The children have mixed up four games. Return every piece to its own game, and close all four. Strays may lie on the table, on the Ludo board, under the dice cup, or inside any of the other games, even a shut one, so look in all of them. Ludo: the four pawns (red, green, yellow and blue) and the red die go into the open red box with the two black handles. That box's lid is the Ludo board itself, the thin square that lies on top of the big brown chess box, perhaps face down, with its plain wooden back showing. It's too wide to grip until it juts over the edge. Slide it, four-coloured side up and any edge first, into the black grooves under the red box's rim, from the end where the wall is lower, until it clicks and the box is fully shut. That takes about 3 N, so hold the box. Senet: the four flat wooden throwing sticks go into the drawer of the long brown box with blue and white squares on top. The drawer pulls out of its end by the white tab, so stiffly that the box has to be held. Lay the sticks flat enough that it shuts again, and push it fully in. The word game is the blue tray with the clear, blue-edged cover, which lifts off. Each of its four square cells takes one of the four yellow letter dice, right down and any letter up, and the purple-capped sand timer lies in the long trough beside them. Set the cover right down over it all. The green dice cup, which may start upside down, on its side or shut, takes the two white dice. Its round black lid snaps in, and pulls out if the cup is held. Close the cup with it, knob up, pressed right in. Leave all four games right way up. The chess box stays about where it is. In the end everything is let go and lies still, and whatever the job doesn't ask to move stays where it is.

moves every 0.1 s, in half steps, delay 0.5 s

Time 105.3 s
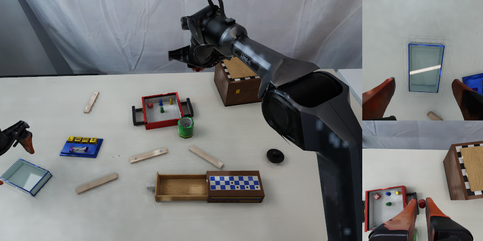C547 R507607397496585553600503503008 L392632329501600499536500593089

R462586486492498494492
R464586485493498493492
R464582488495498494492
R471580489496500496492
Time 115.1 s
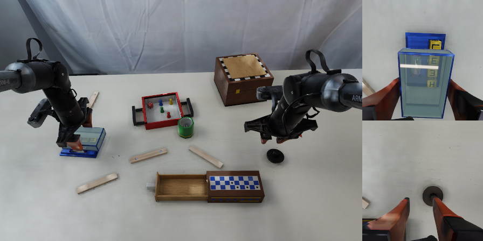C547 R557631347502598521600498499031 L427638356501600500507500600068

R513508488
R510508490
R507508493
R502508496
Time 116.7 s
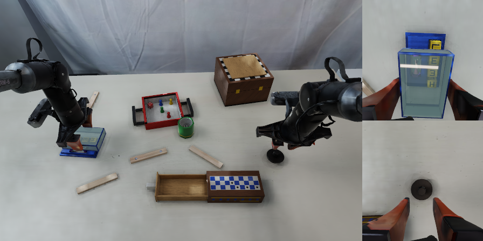C547 R562632344502597522600499494031 L427638356501600500507500600068

L474512502
L480516502
L483520502500500503490
L483524500
L483524500
L484518498
L487512498
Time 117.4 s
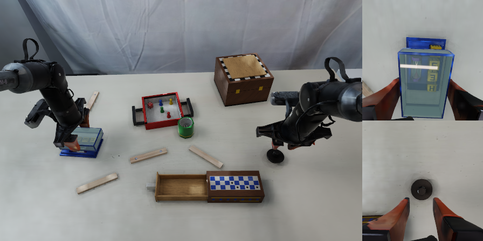C547 R562632343502597522600499494031 L424639356501600500506500600068

L487508498
L487506498
L489506497
L489506497
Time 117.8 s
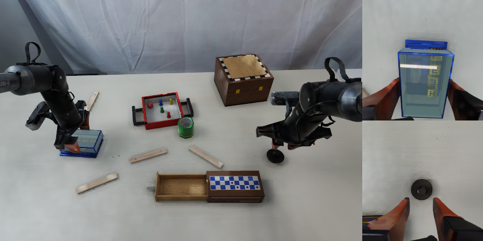C547 R562632343502597522600499494031 L424641357501600499505501600068

L490506498
L494504500
hold
hold
hold
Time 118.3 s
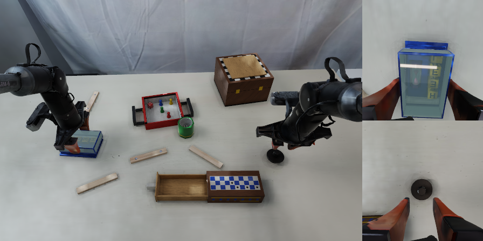C547 R562632343502597522600499494031 L423642356500600499505501600068

L500506500
L500512500
L500514500
L500516500
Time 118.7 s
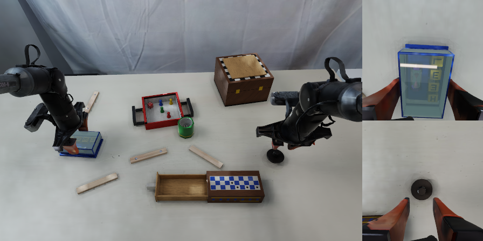C547 R562632343502597522600499494031 L422642356500600499506501600068

L500516500
L499514499
L500510497
L501506499
L501506499
L500506497
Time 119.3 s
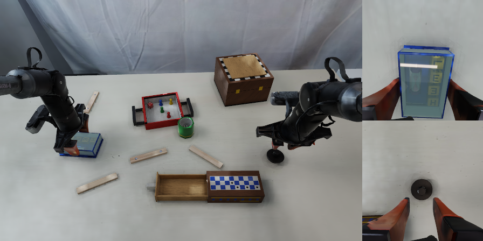C547 R562632343502597522600499494031 L422645357500600500506500600068

L500506497
L501506499
L501506499
L501506499
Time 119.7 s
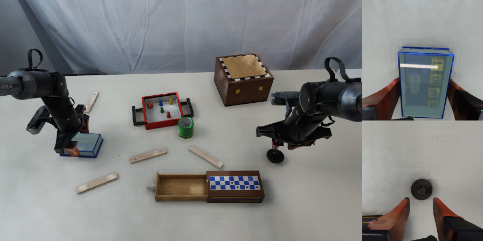C547 R562632343502597522600499494031 L422645357500600500506500600068

L501504499
R498518504499502501500 L500504497500500500515
R498536507 L501504499500500500515
R500548508 L501480499499500501512
R501550507 L501452501
R500542506 L501438504
R501528504 L501444504
R501526504 L500448503
R501526501 L501450501
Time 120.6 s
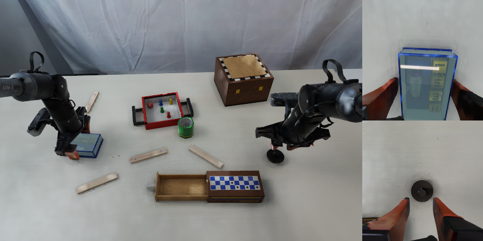C547 R562634344502597523600500494031 L422647356499600499506501600080

R501526501 L500450503
R501522501 L501454504
R501520501 L500458503
R501520501 L500458503
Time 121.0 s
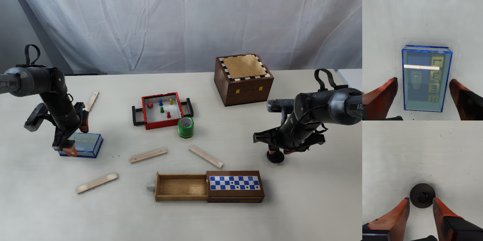C547 R562639345501597523600500495031 L422642356500600499506501600081

R501520499 L500458503
R501520499 L500458503
R501516499 L500464503
R501514499 L500470503
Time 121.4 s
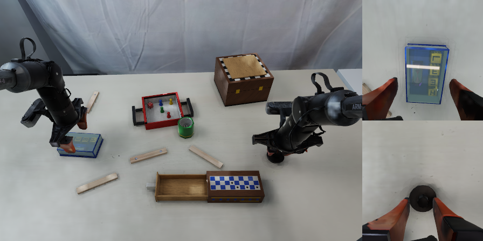C547 R562642346501597523600500495031 L422638356500600498506502600081

R501512499 L500474503
R501510499 L500476503
R501510499 L500480503
R501510499 L501488501
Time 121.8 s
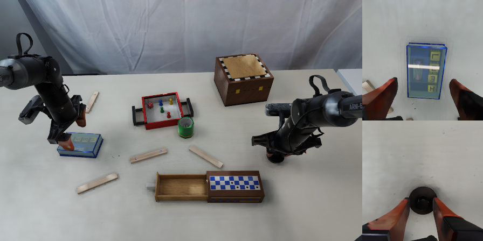C547 R562643346501597523600500494031 L422635356500600498506502600081

R501506499 L500496500
hold
hold
hold
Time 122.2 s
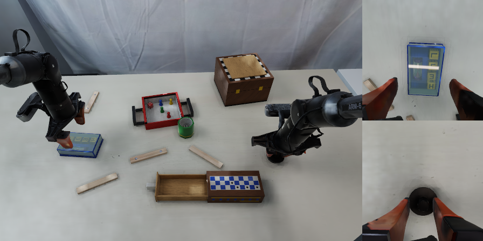C547 R562644346501597523600500494031 L422633357499600499506501600081

R500502500500500500468
R500500500503500500468
R500500500503500500484
R500500500500498500484
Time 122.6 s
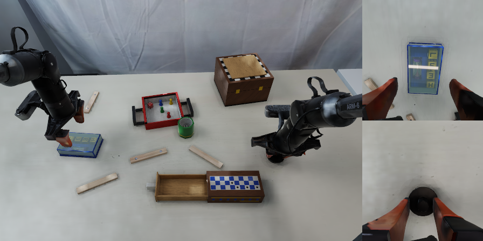C547 R562645346501598522600500493031 L422632357499600500506500600081

R500500500500498500484
hold
hold
hold
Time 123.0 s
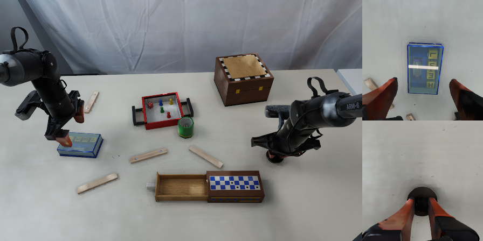C547 R562645346501598522600500493016 L422632357499600500506500600081

hold
R499470499 L498500513503512500460
R497440500 L496500525504522499460
R496432498 L498500530506526500467
R471436511500486500490 L496504534506530500486
R446444521497474500490 L495508538506534500495
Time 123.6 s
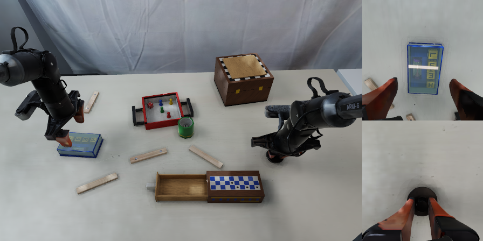C547 R562645346501598522600500494016 L422632357499600500506500600081

R437452524497472500490 L493508537506532500500
R429460526497470500490 L495508538506532500500
R423470526494468500490 L495508538506534500500
R427476525494468500490 L496508537506532500500
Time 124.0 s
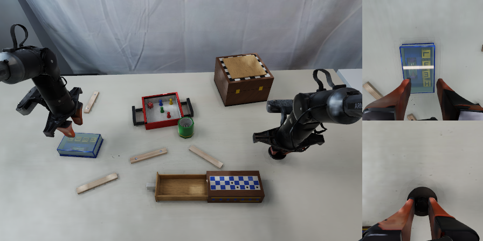C547 R562639345502598522600500495016 L422631360499600502516498599037

R424478525494468500490 L495508538506532500500
R422476525494468500490 L496508540508532500500
R422476525496468501490 L496508540508530500500
R419476525496468501490 L496506540508530500500
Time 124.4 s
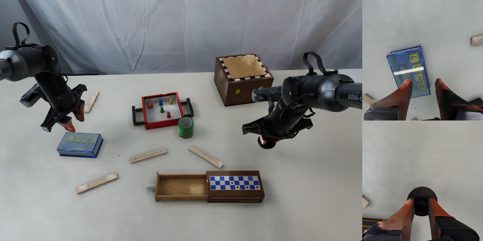C547 R553632350499598521599499511016 L421631364499600505533496594034

R417474526497468500490 L497506541508530500500
R414474526497468500490 L497506541508532500500
R439480517497478500490 L498506530506522500500
R440480515497478503490 L498506530506522500500
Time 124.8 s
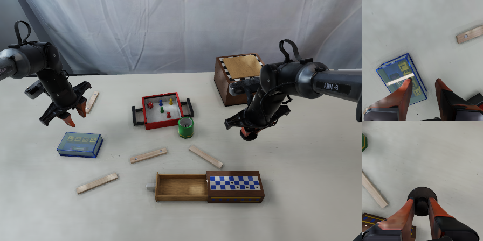C547 R541630355495598519596499529016 L420632369500600508550494586034

R432478518497476503490 L498506532507524502500
R419472525499472501490 L496506537507530502500
R437476515499478501490 L498506530506522500500
R436476514500478503490 L498506530507522502500
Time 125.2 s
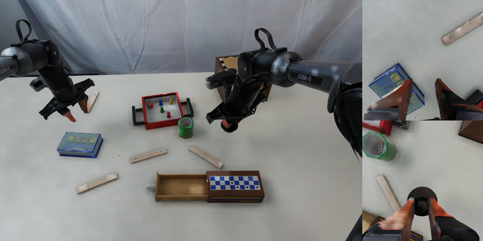C547 R529627360492598517589499546016 L419632375500599511564491577034

R429476518500476503490 L498506530507524502500
R419472525501472504490 L498506535508528503500
R437476515500478503490 L498506530507522502500
R447498508500482503490 L496506537510526502500
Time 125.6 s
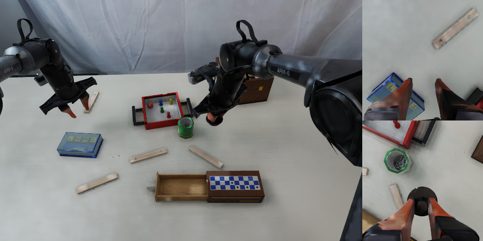C547 R519625364489598516582499557016 L418632379501599514573490567034

R449520507500482503490 L494506547513534505500
R462518506500488503490 L494504555514542506500
R474504505503492503490 L494504558514546509500
R483488502 L494504558514546509500
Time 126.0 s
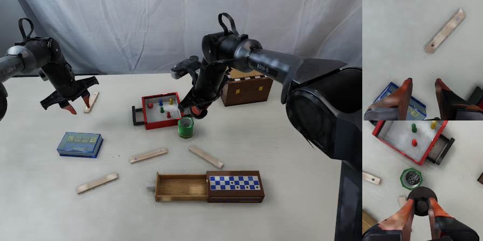C547 R508623369486598516574500568016 L417633383501599516582490557034

R487482504 L494506555515546510500
R489482503 L498506538511532506500
R489482503 L498504535511528506500
R490484501 L498504535510524505500
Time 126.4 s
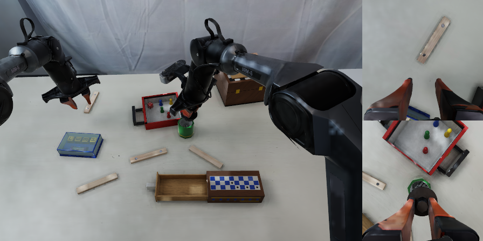C547 R502627369485598513568500574016 L416633389502598521591490539034

R494488500 L496504537511526506500
R496492498 L496504528508520503500
R499492499 L496504525507516504500
R500494500 L496502525508516503500
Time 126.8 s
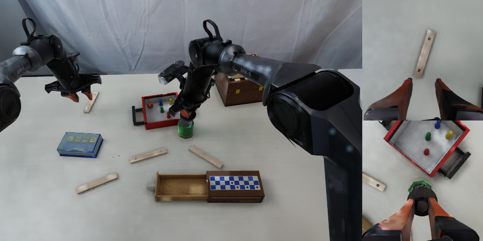C547 R502627370485598514567500574016 L415634396502597526598493517034

R500496500 L498502527508516503500
L496504525507518504500
L498504524508516503500
L498504518506510500500
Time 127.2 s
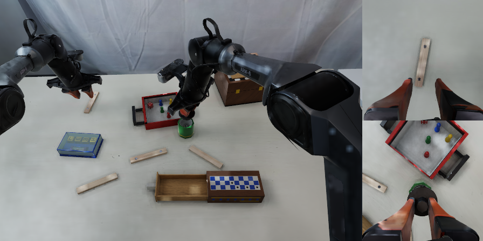C547 R501626370484598515567500574016 L415635400503596529600496504034

L498502513504504499500
L498502510
L498502507
L500502508
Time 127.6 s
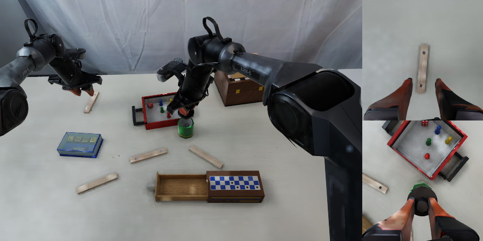C547 R500625370483597515567500574016 L414635403503595532600499495034

L500502508
L500502506
L498502504
hold
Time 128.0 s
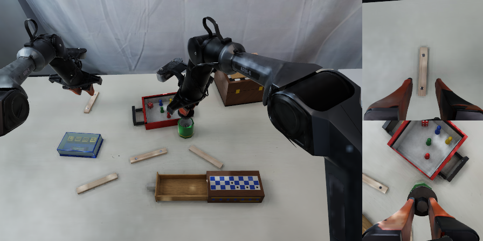C547 R500625370483597515567500575016 L414635404503595532600499492034

hold
hold
hold
R500514500
R499526499
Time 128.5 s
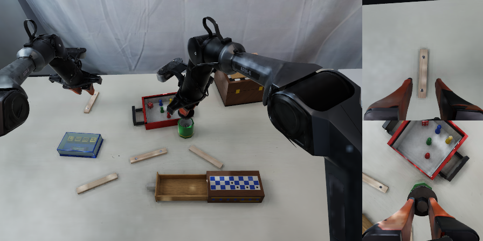C547 R500625370483597515567500575016 L414635405504594534600498492034

R499538499
R497546500
R499538501
R500530500
R500522500
R500520500
R500528500
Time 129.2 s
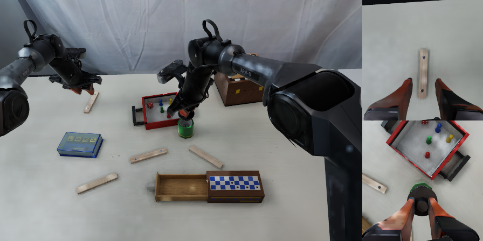C547 R501627370483597515567500574016 L414635405504594534600498492034

R500536500
R503540497497500497490
R506538495494500497490
R506536492493500496490
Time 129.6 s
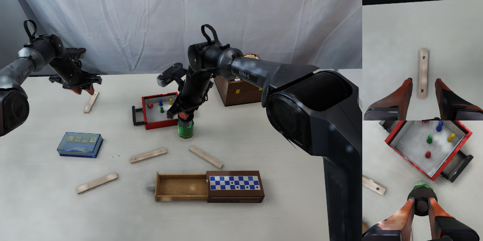C547 R500629370483597516567500574016 L414635405504594534600498492034

R506532492493500496490
R506534489493500496490
R509538486492500494490
R510544485490500493490
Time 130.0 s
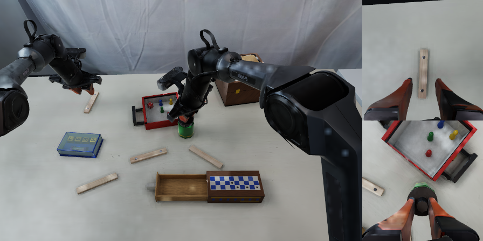C547 R500632370483597515567500574016 L414635405504594534600498492034

R512548483487500493490
R515548483487500493490
R515546483487500493490
R512546483487500493490
R510546482487500493490
R510546482487500493490
R510546482487500493490
R512546483487500493490
R513546482487500493490
R512546483487500493490
R513552479486500491490
R513558476485500490490
R515556478486500491490
R516556476485500490490
R518554475485500490490
R518552475485500490490
R518552478486500491490
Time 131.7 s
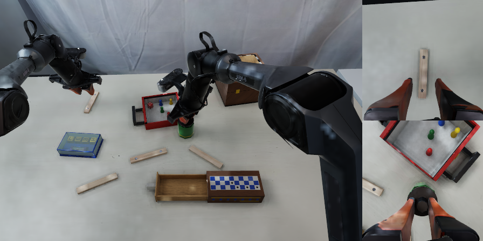C547 R500634370484598514567500574017 L414635405504594534600498492034

R518552478486500491490
R516552476486500491490
R518552475485500490490
R518552475485500490490
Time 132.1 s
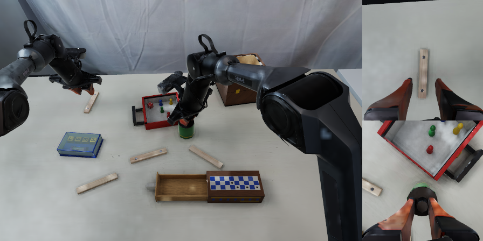C547 R501635369484598513567501574017 L414635405504594534600498492034

R516552476486500491490
R516552476486500491490
R516552476486500491490
R513538482489500494490
R509524489493500496490
R504514493496500498490
R501502499500500500490
R501502499
R500504497
R500504497
R500504497
R503504497499500499514
R503504497499500499505
R501504499
R501504499
R501504499
R501504499
R501504499
R503470497
R503436497
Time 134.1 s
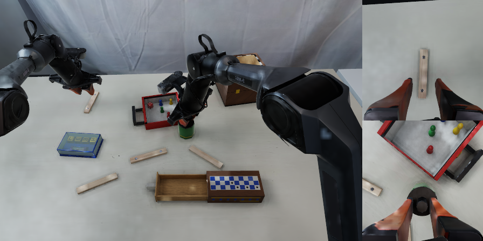C547 R501635369484598513567501574021 L414635405504594534600498492034

R519438474495498494500
R533448450492498488500
R531470454493498490500
R537502451492496486500
R538520447491496484500
R540526446491494484500
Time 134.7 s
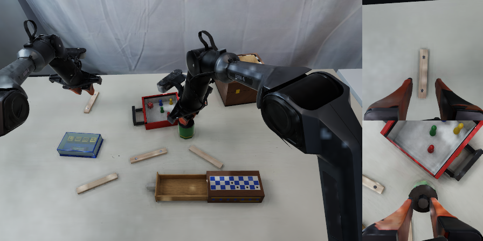C547 R501632368485598511566502575021 L414635405504594534600498492034

R532520456495496489500
R526514467497496491512
R520510475499496493512
R516506482500496494506
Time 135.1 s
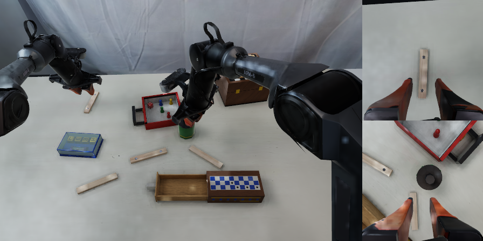C547 R506628360491599505565502576021 L414635405504594534600498492034

R515504486
R513502490503498497500
R510502493503496497500
R509502495
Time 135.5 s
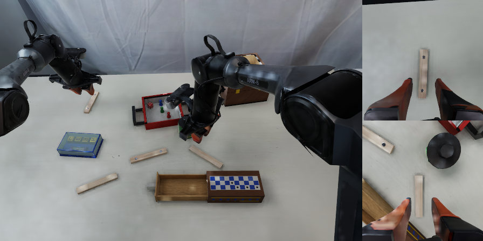C547 R511633352498600499563502577029 L414635405504594534600498492034

R510502493503496497500
R510502493
R506498497
R503496503
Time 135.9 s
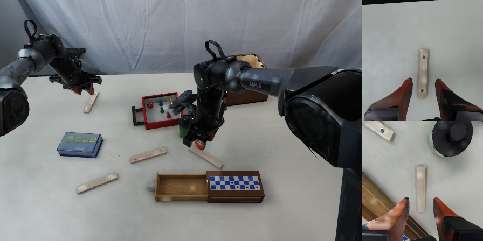C547 R514635348501600496563502578032 L414635405504594534600498492034

R500494506
R501492507
R500492506
R501494507
